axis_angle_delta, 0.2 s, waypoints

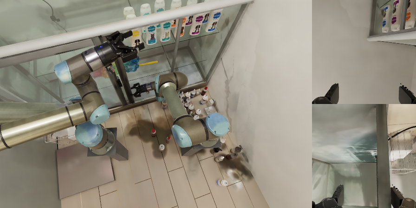R 542 195 298, -7 95 -29, -100 -7 1, 70. L 296 43 1169, 50 -86 0, 86 50 -9, 87. Camera -210 6 1642, 41 -3 -91, -7 -100 0

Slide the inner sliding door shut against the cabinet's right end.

right position: 0.8 -0.8 0.2; rotation: -0.32 -0.76 -0.56 0.6; gripper: 6.8
left position: 0.0 0.0 0.0; rotation: 0.83 -0.44 -0.35 0.1; gripper: 8.8
